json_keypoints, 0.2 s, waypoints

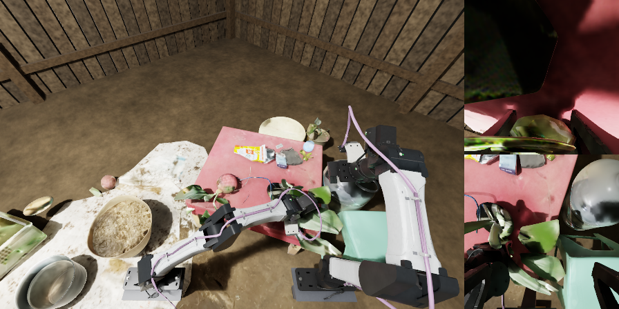R 272 -352 658, 44 -1 -90, 1 -100 1, 90. L 269 -228 371, 43 -19 -88, -4 97 -23, 45. Camera -99 15 1220, 63 1 -77, 1 -100 -1
{"right": {"points": [219.1, -351.7, 766.1, 271.4, -297.7, 657.7, 272.9, -407.3, 659.3]}, "left": {"points": [217.2, -205.0, 476.4, 267.6, -196.1, 363.0, 270.5, -259.5, 378.1]}}

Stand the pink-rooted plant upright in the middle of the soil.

{"right": {"points": [219.1, -351.7, 766.1, 271.4, -297.7, 657.7, 272.9, -407.2, 659.3]}, "left": {"points": [212.0, -166.8, 555.2, 265.1, -176.6, 447.6, 268.0, -195.8, 452.7]}}
